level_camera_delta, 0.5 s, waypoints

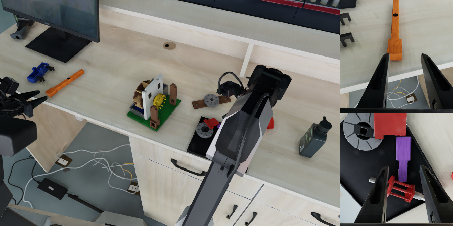R 200 639 480, -21 93 30, 82 0 57, 36. L -444 667 613, 59 24 77, 79 1 -61, 38. Camera 704, 1 78 63, 100 -2 0

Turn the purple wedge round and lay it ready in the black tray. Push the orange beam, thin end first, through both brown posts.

R504500495498500498501 L483508506497499500501
